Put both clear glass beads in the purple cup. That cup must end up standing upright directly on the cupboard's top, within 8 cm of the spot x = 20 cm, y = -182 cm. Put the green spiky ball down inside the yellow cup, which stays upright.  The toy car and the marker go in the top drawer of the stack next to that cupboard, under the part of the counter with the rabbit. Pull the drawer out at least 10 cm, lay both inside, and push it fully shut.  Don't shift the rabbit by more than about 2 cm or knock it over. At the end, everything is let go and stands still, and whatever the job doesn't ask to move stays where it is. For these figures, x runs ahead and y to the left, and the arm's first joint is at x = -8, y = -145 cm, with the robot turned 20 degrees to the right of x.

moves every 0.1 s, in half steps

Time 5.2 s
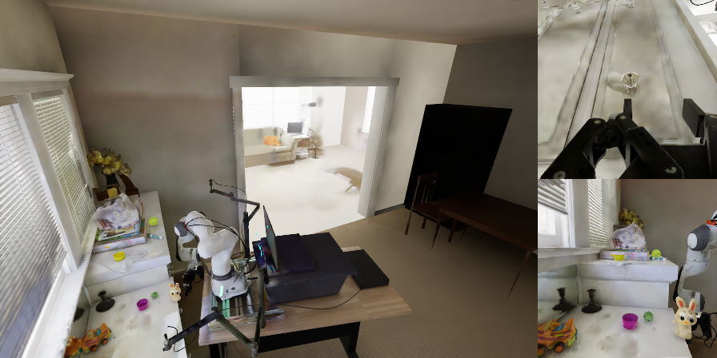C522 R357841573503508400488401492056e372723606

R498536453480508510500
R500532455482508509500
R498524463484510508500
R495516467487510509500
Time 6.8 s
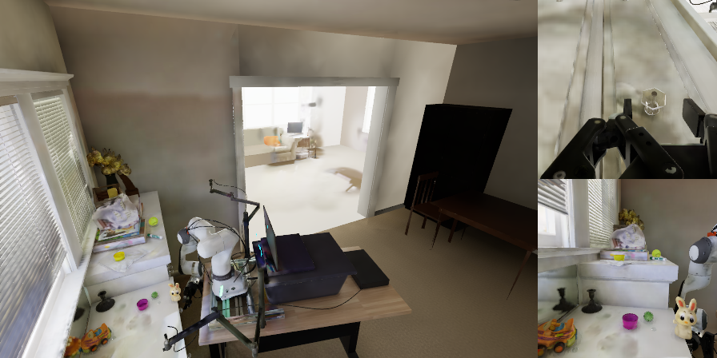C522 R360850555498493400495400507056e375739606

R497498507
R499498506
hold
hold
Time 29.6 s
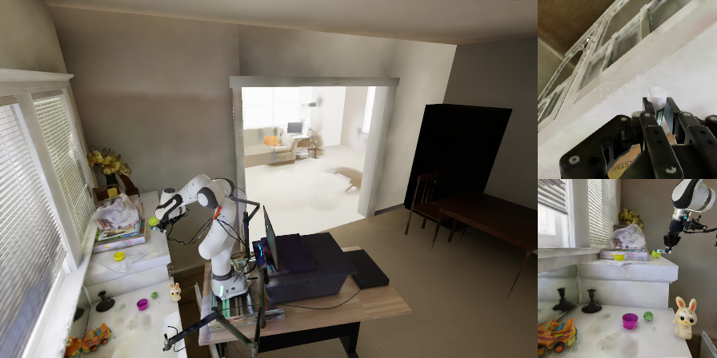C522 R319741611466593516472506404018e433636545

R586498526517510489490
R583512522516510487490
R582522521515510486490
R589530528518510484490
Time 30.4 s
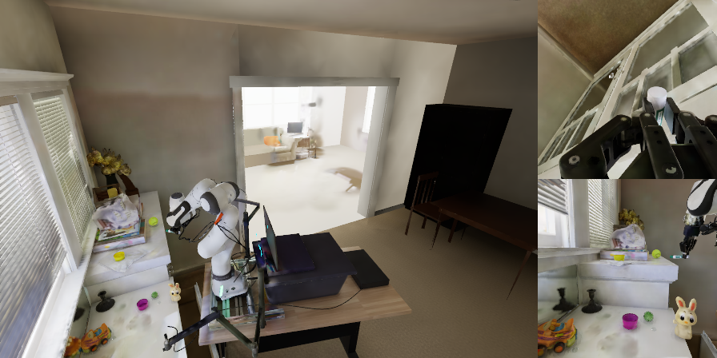C522 R343749617479594528470521407018e440638535

R543550511511504488490e482498495
R534558504510502489490
R523566499509500487490
R523582495507498486490
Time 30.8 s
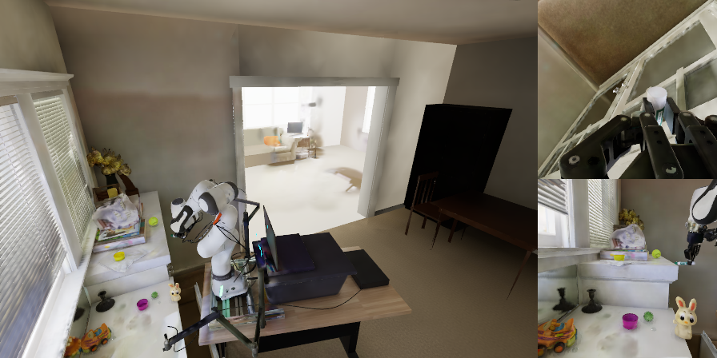C522 R350758616486594531473526407018e438638535

R514570496504498488490
R509574492501496490490
R507578488498496489490
R508588483497494488490
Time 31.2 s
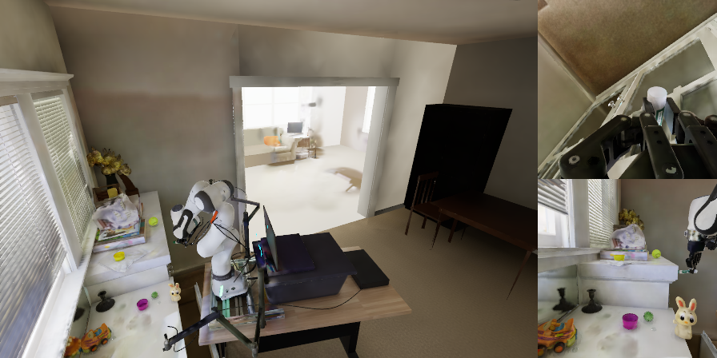C522 R354768613491595530477527407018e432637538

R503572486499496491490
R501576480495494492490
R501578476493494493490
R504586469488492493490
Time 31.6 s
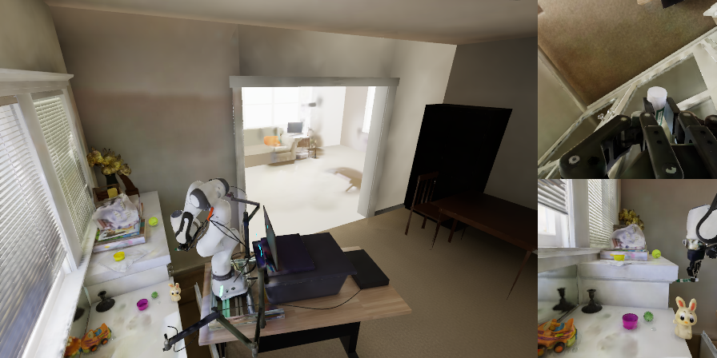C522 R356778609496596527483526405018e425636544

R500572474490494495490
R501574468486494497490
R501574461483492496490
R503582453482490498490
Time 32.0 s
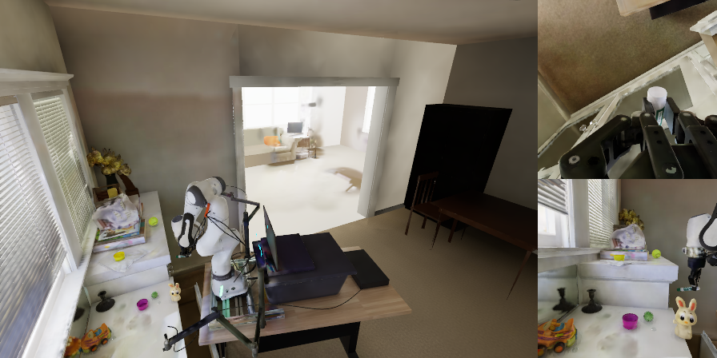C522 R359788604499598521489521403018e419637552

R499566462484494498490
R501568454483494499490
R501568447478492500490
R502572437476490499490
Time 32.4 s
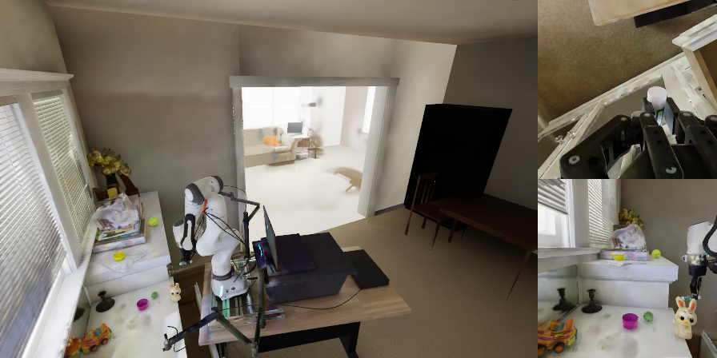C522 R362798597501599513494513401018e414638560

R498558449479492501490
R500558445477490501490
R504558440475488502490
R508562431472486501490
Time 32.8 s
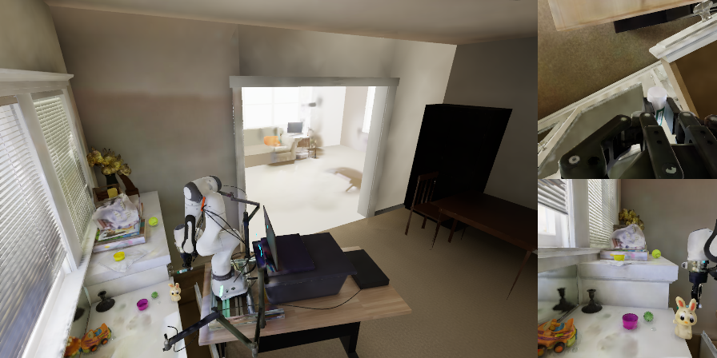C522 R365805589503600503499503400018e409641569

R503552441478490502490
R504550436473490503490
R505550430471490502490
R508554421468488502490
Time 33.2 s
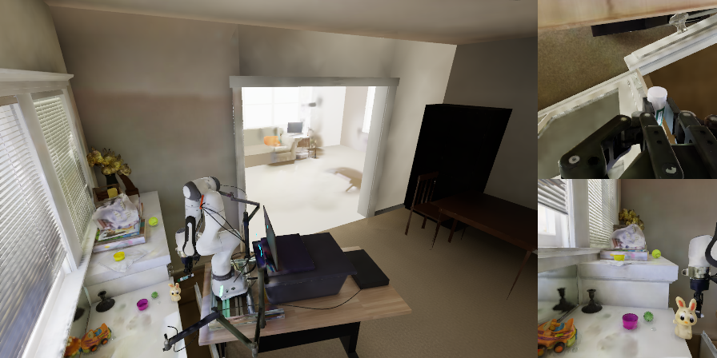C522 R367811581505600493505493400018e406644576

R500542438473494503490
R498544435471494502490
R494542435471496502490
R489540443471496502490
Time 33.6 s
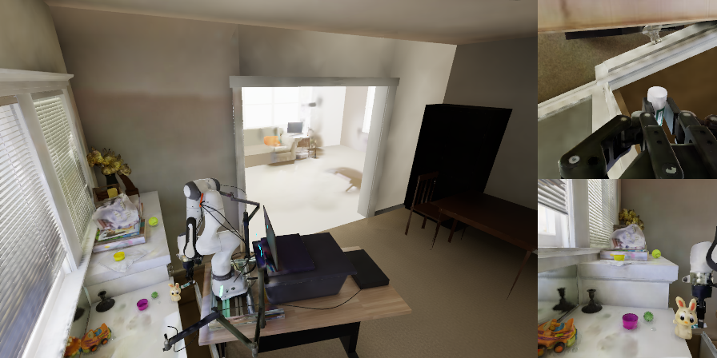C522 R372817571508598482509481402018e403649585

R484540449472498501490
R479540456474498500490
R479536464478500500490
R479532468480500499490
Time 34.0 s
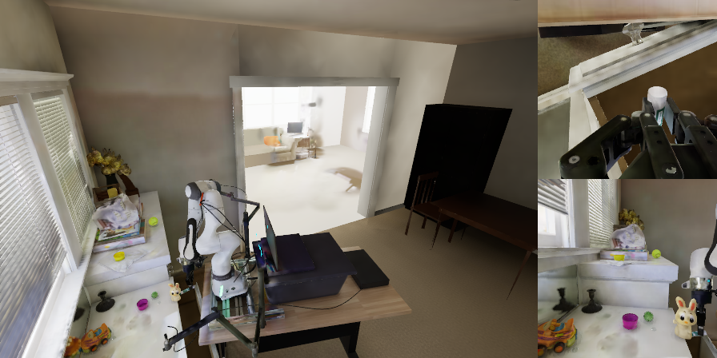C522 R373822565509595471511470405018e402656594

R481528474483500499490
R481524479484500498490
R482522483486500497490
R482520483487500499490
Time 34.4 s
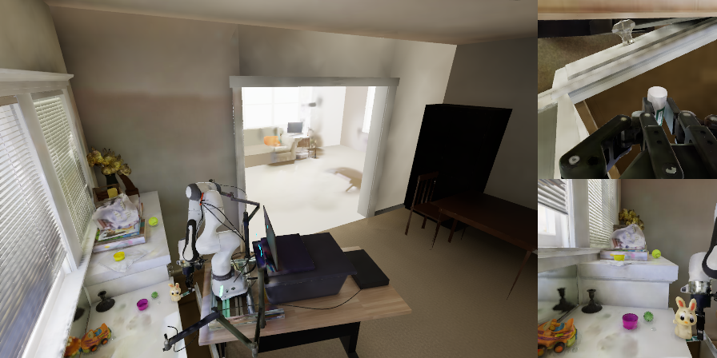C522 R373825561511593465511464407018e401661600

R482518483487500499490
R481514486490500499490
R482510490493500500490
R482508495493502500490e511522528
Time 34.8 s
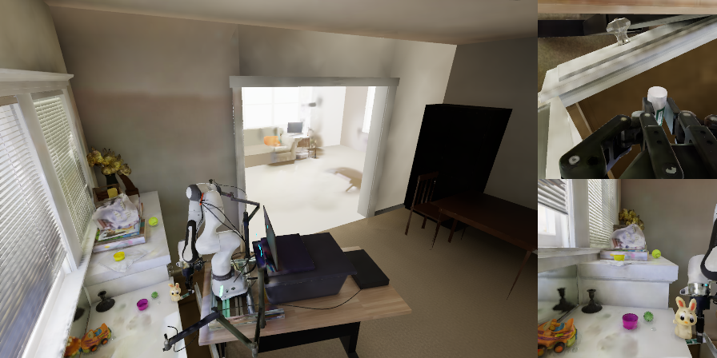C522 R373827559512592463511461409018e400663602

R482504498e514518525
R483504499
R481502500
R486502500
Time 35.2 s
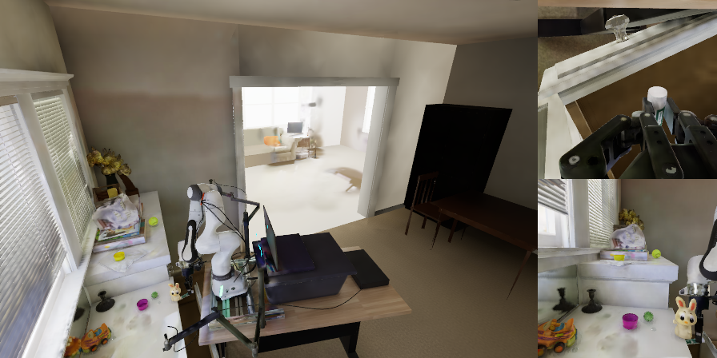C522 R372827559512591461510460409018e401664604

R490502499
R494502499
hold
hold
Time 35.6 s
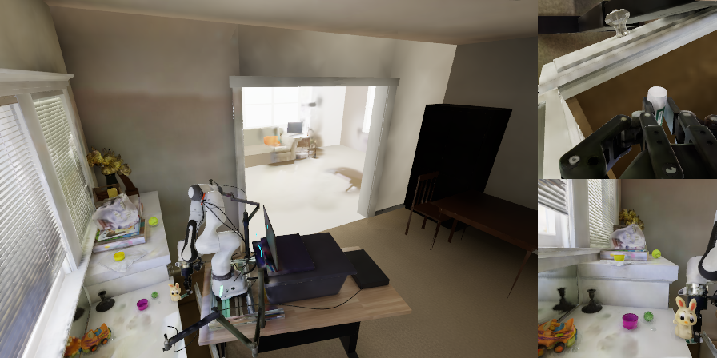C522 R370828559511591460511458410018e402666606

hold
hold
hold
R506520480494498494490
R511540457484496489490
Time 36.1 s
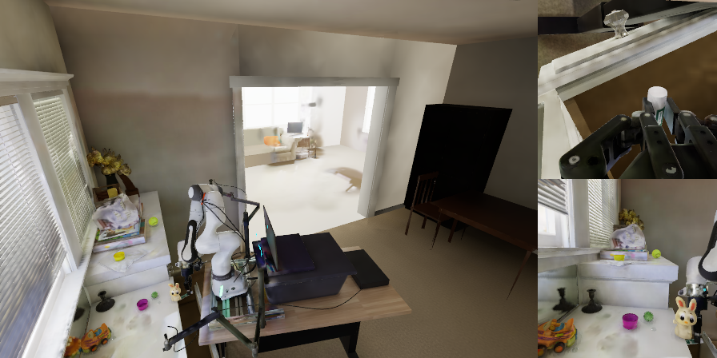C522 R371828559512591459511458410018e402666606

R511558443479496485490
R509568437477496486490
R512574437479496485490
R518572443481496486490
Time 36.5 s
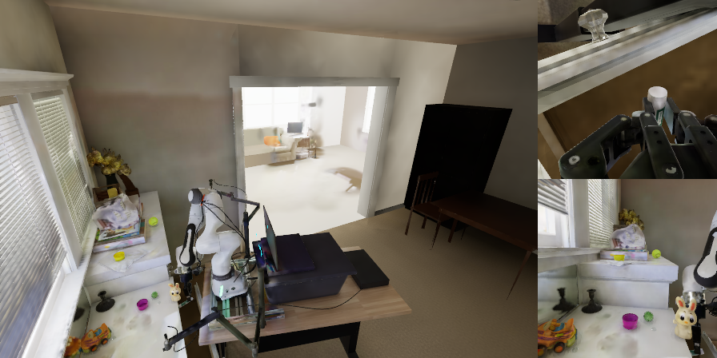C522 R373835550520584450509448415018e398677612

R521568448484496486490
R525562453489496486490
R527558457491496487490
R521544470495496492490
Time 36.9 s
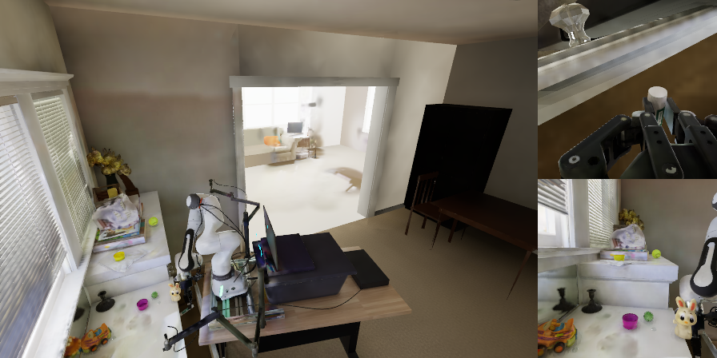C522 R375842542525580445508442419018e393688616

R522538471496496491490
R523534476499496491490
R524532478499498491490
R521526484499498491490
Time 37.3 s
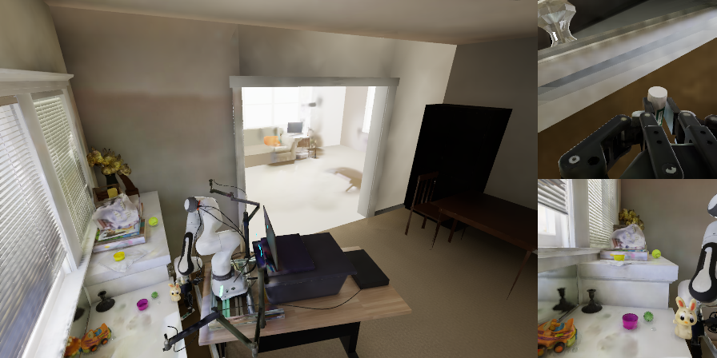C522 R377845538529578444508440421018e389693616

R519524485500498493490
R518522488500498493490
R521522489500498493490
R520520487500498493490
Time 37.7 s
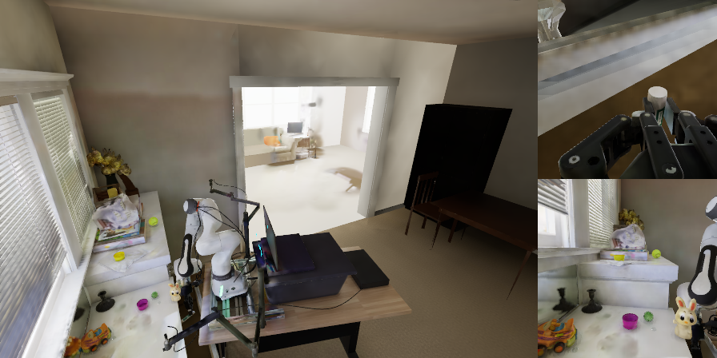C522 R378847536530576443507439421018e388696616

R520520487502498492490
R520520487502500492490
R519518493503500493490
R517516496
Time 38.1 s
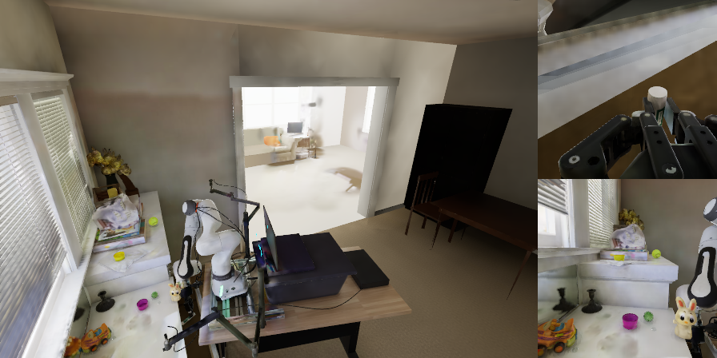C522 R380848534532576443507438422018e386698615

R513514501
R512512504
R510510505
R512510504
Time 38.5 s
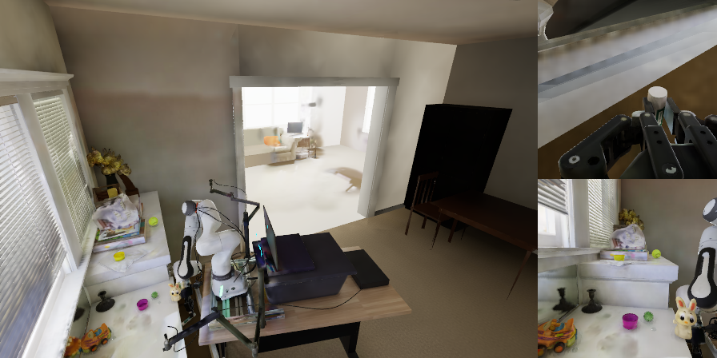C522 R380849534533575443506438422018e385698615

R508508502
R503506501
R499504498
R498504501
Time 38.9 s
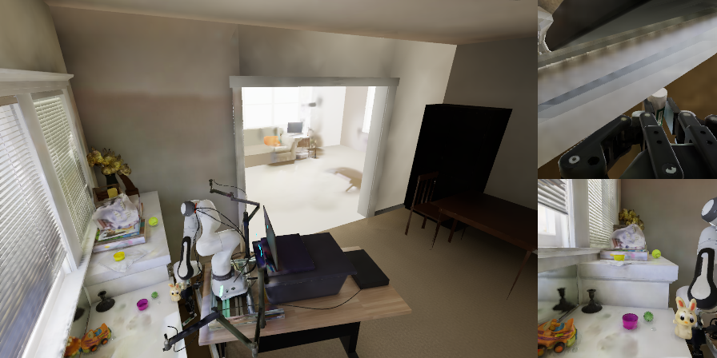C522 R382849534534575444505439421018e384698614

R497502502
R497502502
R495502503
R497502502
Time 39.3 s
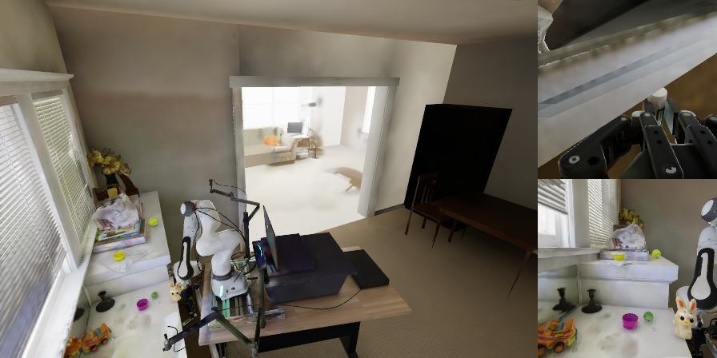C522 R382850534534576444505439421018e383699613

R497500502499500503521
R498500501498500501521
R498500501498500501521
R502498499498498501513
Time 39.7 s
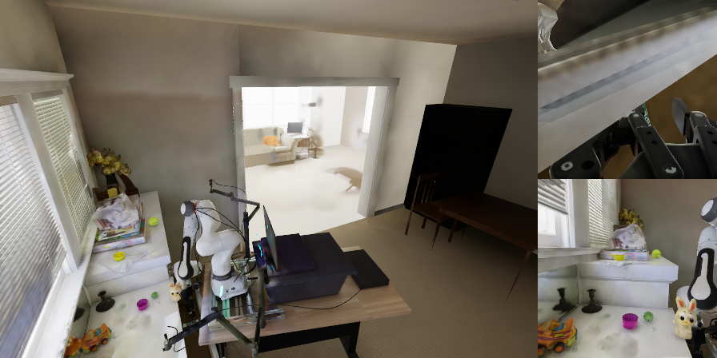C522 R381850534533576444505439421038e383699613

R502498496
R502496496
R502496496
R502496496
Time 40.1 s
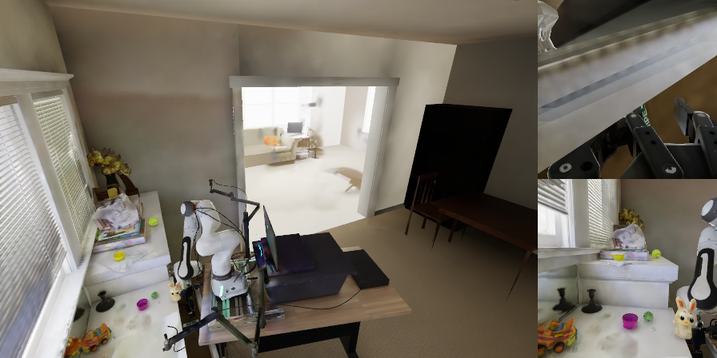C522 R381850534533576444506439421040e383699614

R501496497
R501496497
R501496497
R501496497
R501496497
R501496497
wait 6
R490488521502502503500
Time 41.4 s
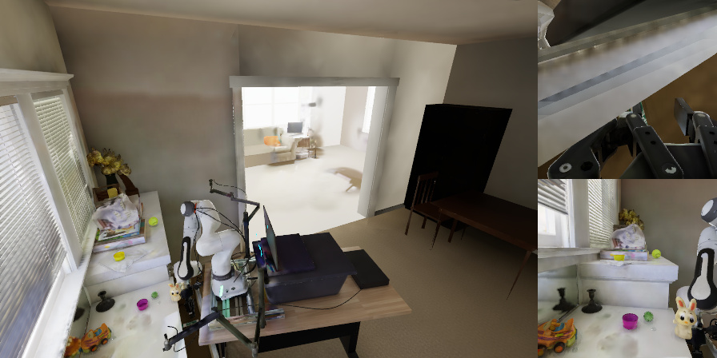C522 R381850534533576444506439421040e383699614

R480476539504504507500
R474464555507504510500
R471454566509504513500
R475444568511502514500
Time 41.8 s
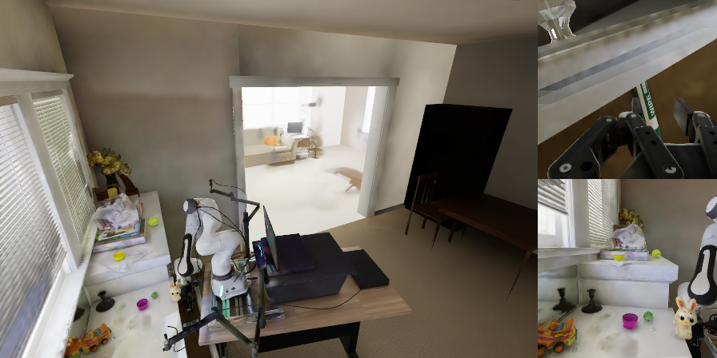C522 R376847539527578444506440420040e389694615

R478440569511502514500
R487436561516500514500
R494432556520498513500
R501430554528496513500
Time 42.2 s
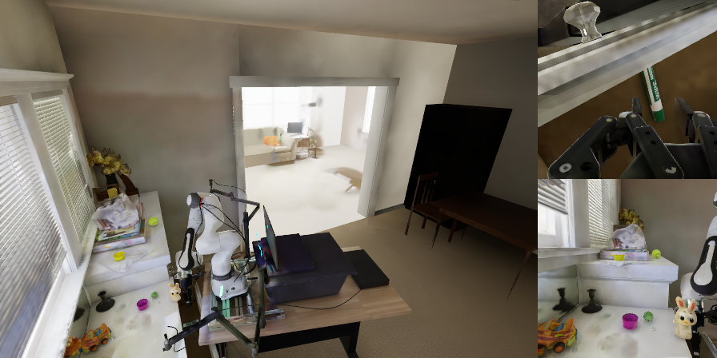C522 R373839547521582447508445417040e395684614

R503426553532494513500
R502420565539496513500
R500416581545496514500
R496410608554498513500
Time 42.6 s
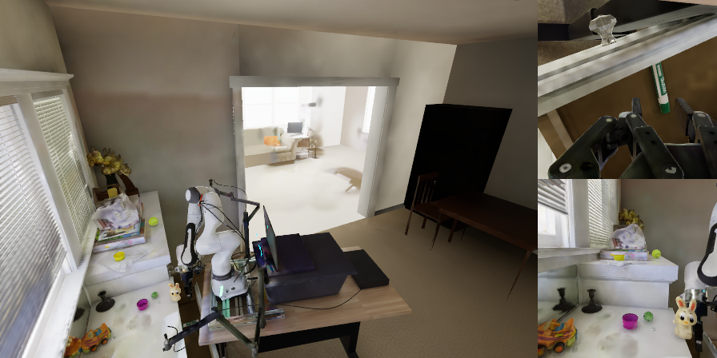C522 R373831555516590459512457410040e397669605

R494406630561500513500
R487400649563502512540
R478396654563502512540
R471388650560502509540
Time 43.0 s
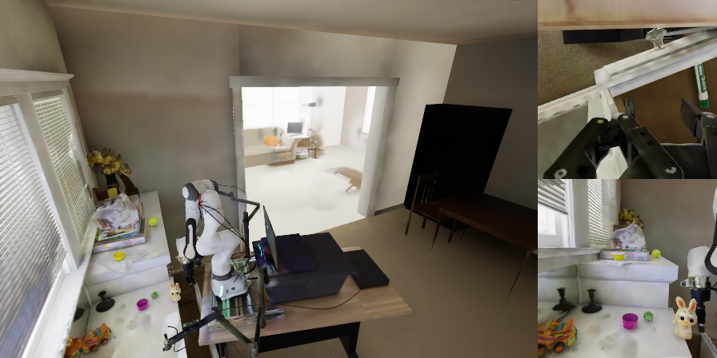C522 R372820574512598484513482402057e401652587

R467384645558502505536
R466372629556500502527
R464360618557498499518
R460346590553496497509
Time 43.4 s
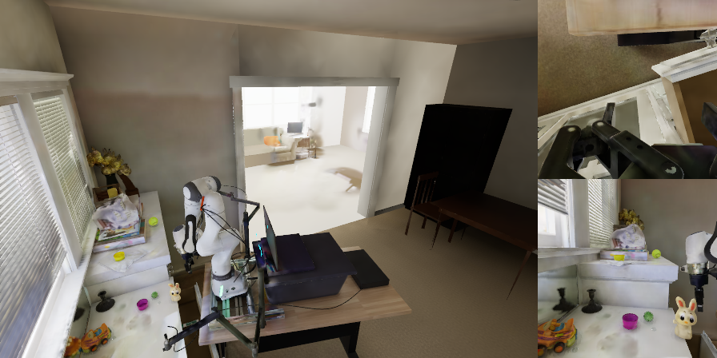C522 R368805593512599508514506401088e410641567

R455332560550494496500
R450324515541488497500
R450322485535482499500
R464366478524486501500
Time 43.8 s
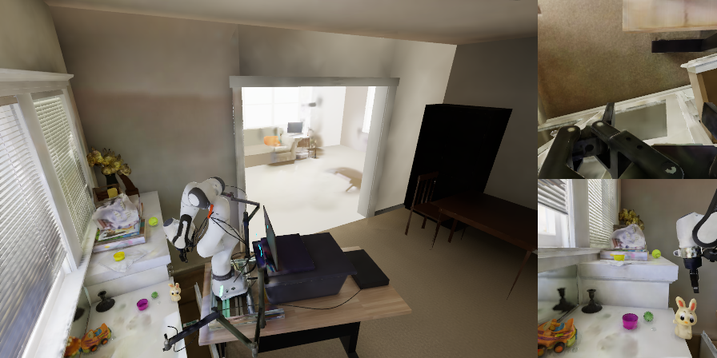C522 R361783597514595527518524405088e423637545

R469374456518482505500
R473380436512480507500
R465378408504474509500
R456374388499472513500e663536454
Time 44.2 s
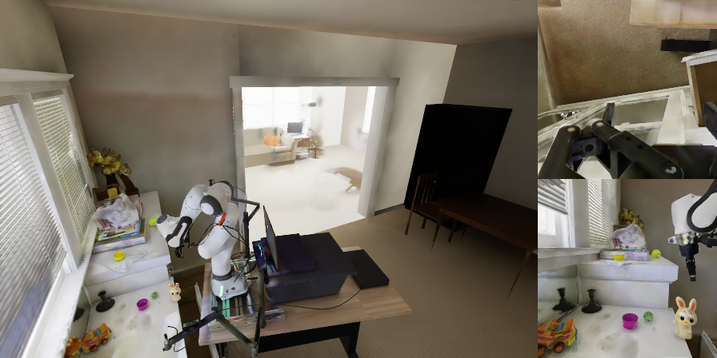C522 R357768589511594533526529408088e439638532

R456392388495472515500e642534480
R458410394493474514500
R459428403489476512500
R467448426489482509500
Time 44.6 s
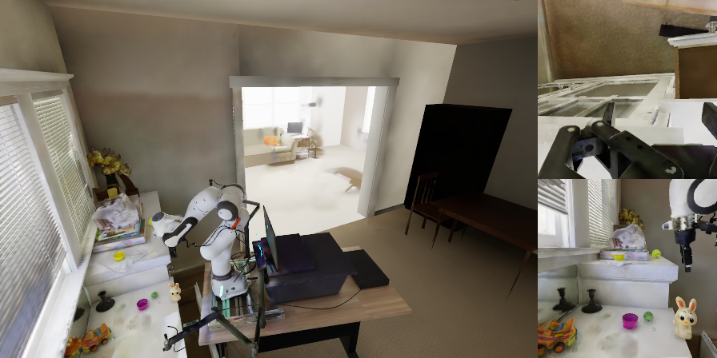C522 R352757574502595532536530411088e454642530

R461456425487484509500
R454460418484484508500
R446460406482482509500
R452462419485484507500
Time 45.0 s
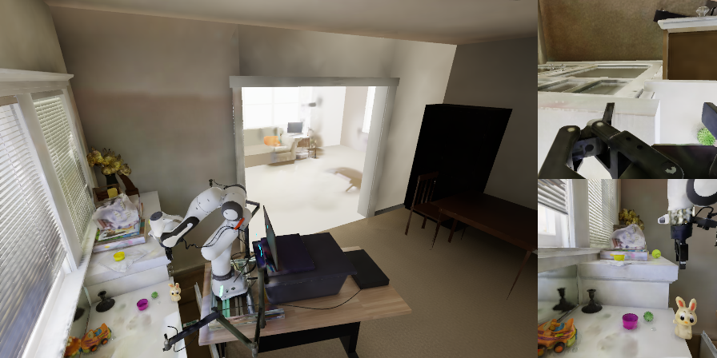C522 R348754565496596528541527413088e458643532

R450468415484484505500
R449474409483482504500
R442478399482480505500
R448480412483484504500
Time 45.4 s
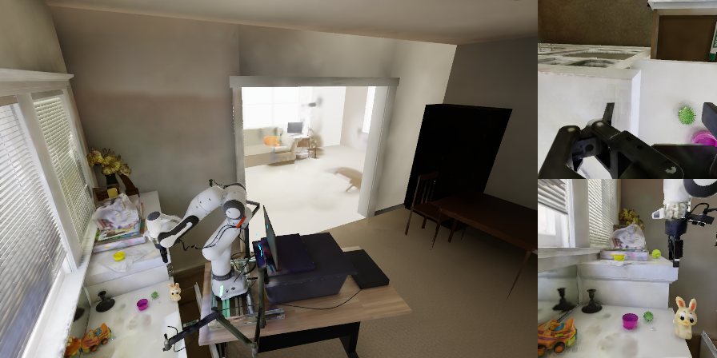C522 R343752555492597523546524414088e458643534

R444486410483484504500
R438492404483484504500
R430496395482482505500
R436498408483484504500
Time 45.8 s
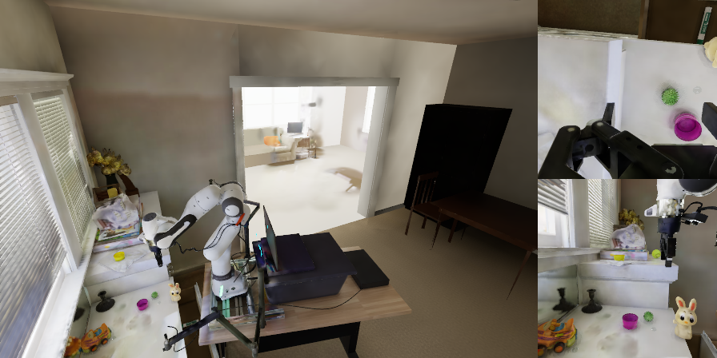C522 R338752545490598517551520416088e454641537

R434502405483484504500
R432504401483484504500
R428506392482484505500
R436504405484486505500
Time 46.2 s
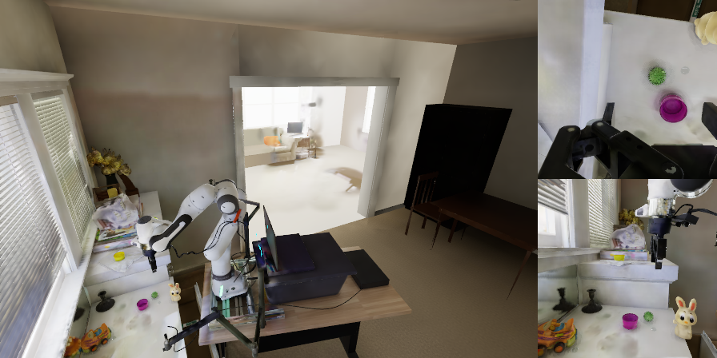C522 R333753536489599512555516418088e448639538

R435508404484486505500
R433510400484486505500
R430514391482486505500
R438510404483488504500
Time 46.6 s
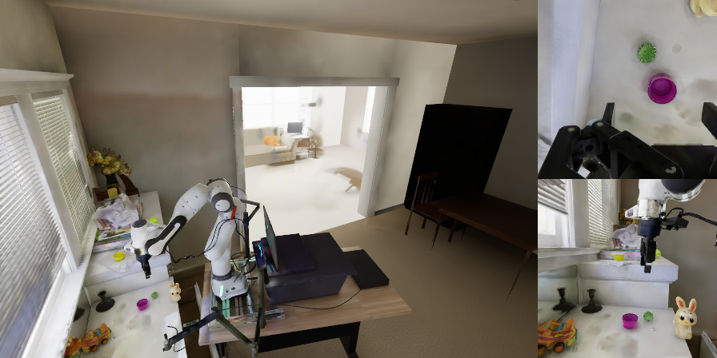C522 R327756525486599506561513421088e439637539

R437514403483490504500
R435516399484490505500
R431520390484488505500
R443516404486492504500
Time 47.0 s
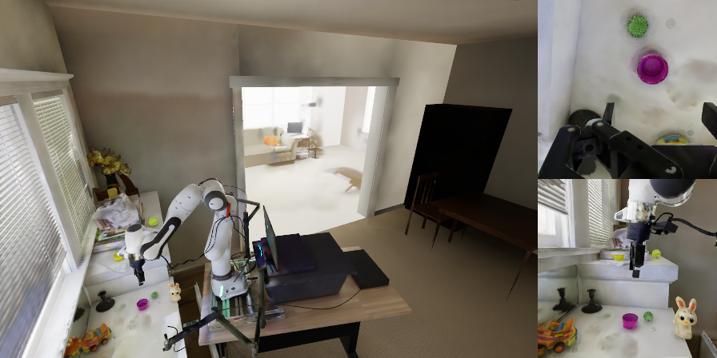C522 R321760515485599501565510424088e429636540

R442520402486492504500
R438522400486492504500
R433526393484492505500
R440520408487494506500
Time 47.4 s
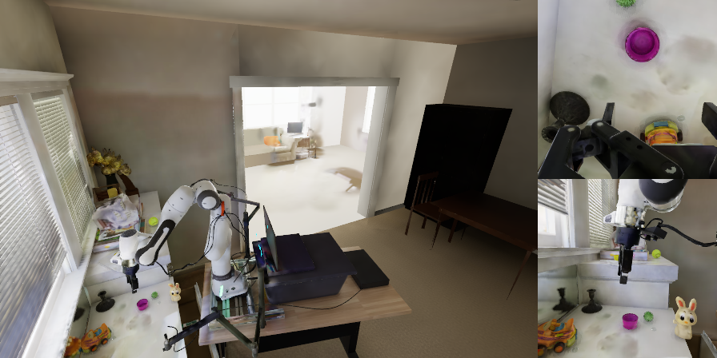C522 R316764504485599495568507427088e419637541

R439526406487494506500
R438530404487492506500
R434534395488492508500
R445526407487494506500
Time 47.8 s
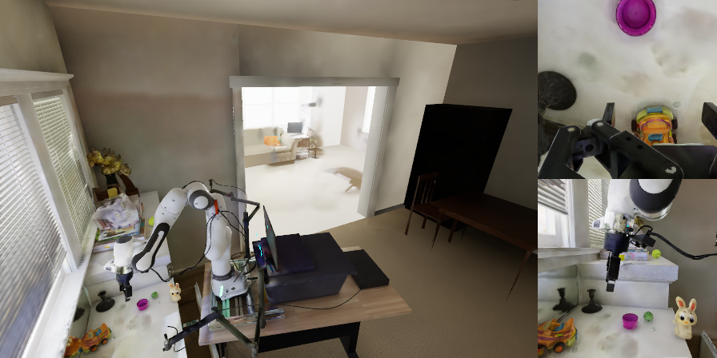C522 R310769495483598491571506429088e408639541

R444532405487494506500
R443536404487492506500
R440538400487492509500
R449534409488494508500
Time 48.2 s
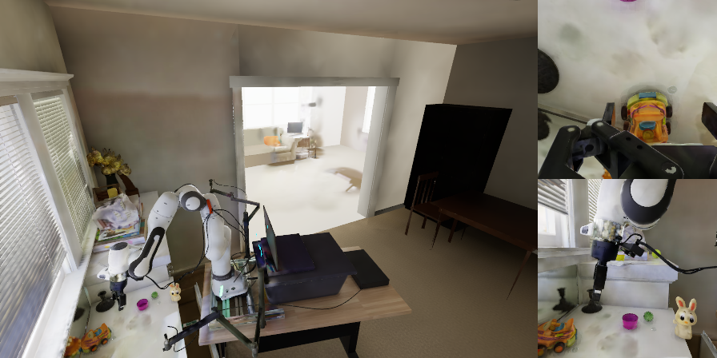C522 R305774485482597486573504432088e398643541

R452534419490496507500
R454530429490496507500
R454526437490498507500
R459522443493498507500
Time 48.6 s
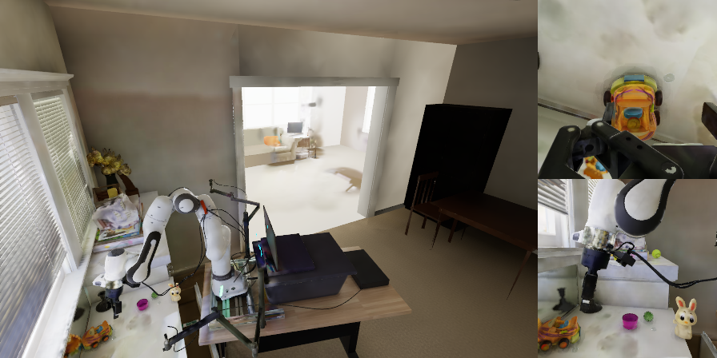C522 R303778479481597482575503434088e391646541

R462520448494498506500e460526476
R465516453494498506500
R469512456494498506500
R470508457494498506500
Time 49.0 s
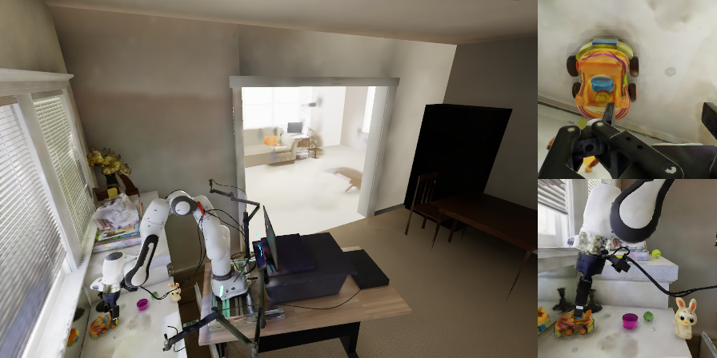C522 R300782475480596481576503435088e386649539

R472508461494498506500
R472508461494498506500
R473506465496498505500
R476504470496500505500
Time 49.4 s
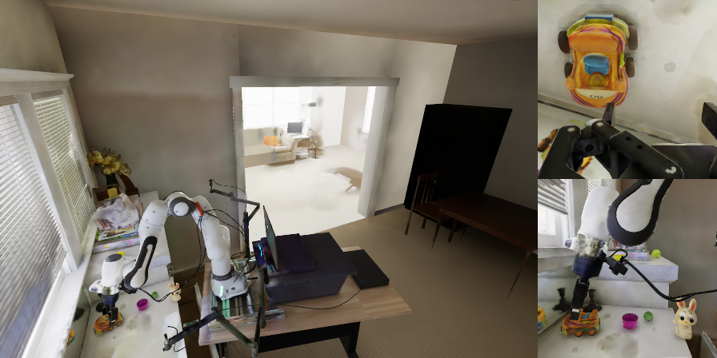C522 R299783473480596479576502435088e384650538

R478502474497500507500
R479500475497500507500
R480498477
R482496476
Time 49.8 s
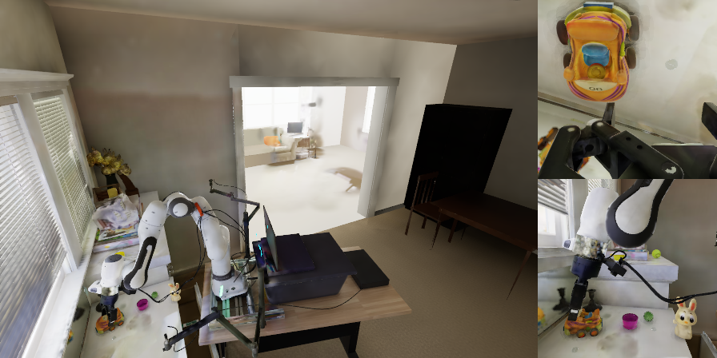C522 R298783472479595479576503435088e384651538

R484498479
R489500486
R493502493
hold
